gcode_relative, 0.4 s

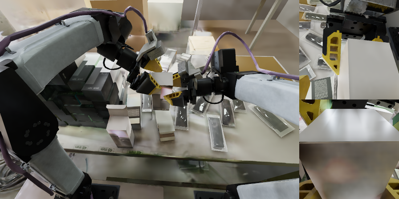R 297 -29 211, 5 98 -21, 99 -2 15, 47. L 308 3 252, -9 -82 -57, -99 3 12, 93. Camera -17 -1 550, 62 7 -78, 6 -100 -4

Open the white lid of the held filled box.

T1 G91 G1 X1.4 Y-0.8 Z-0.8 A0.0 B0.0 C0.0 S43.1
T2 G91 G1 X-1.4 Y0.0 Z6.5 A0.1 B0.2 C-0.6 S93.6
